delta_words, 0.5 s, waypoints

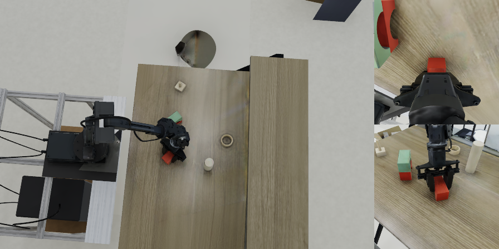R -55 1298 221, -22 94 -25, 75 0 -66, 29. Camera 1323, 0 97 24, 100 0 0

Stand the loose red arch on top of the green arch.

R right 4 up 57 away 25 cw 2 tipright 1 close 11
